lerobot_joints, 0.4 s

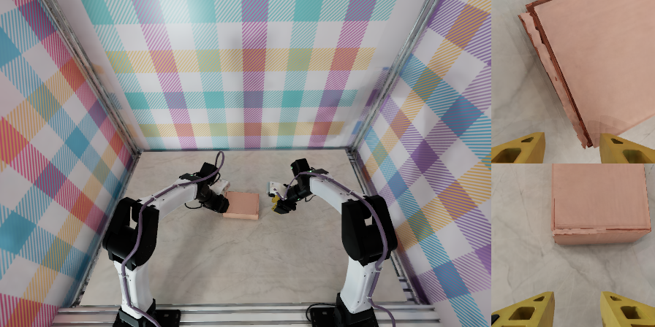R joints 13 112 79 -44 -36 -67, 374 -121 86, 4 60 -80, 100 -10 -2, 29. L joints -23 114 81 -40 13 1, 385 100 59, 16 -31 -94, -47 -86 20, 35. Camera -56 -8 860, 64 0 -77, -1 -100 -1
{"right_j1.pos": 13.1, "right_j2.pos": 112.0, "right_j3.pos": 79.5, "right_j4.pos": -44.3, "right_j5.pos": -35.5, "right_j6.pos": -67.0, "right_grip.pos": 32, "left_j1.pos": -23.2, "left_j2.pos": 114.1, "left_j3.pos": 81.3, "left_j4.pos": -40.2, "left_j5.pos": 12.7, "left_j6.pos": 1.4, "left_grip.pos": 37}

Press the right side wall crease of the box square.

{"right_j1.pos": 13.1, "right_j2.pos": 112.0, "right_j3.pos": 79.5, "right_j4.pos": -44.3, "right_j5.pos": -35.5, "right_j6.pos": -67.0, "right_grip.pos": 32, "left_j1.pos": -16.6, "left_j2.pos": 111.2, "left_j3.pos": 80.5, "left_j4.pos": -40.6, "left_j5.pos": 26.3, "left_j6.pos": 28.7, "left_grip.pos": 39}
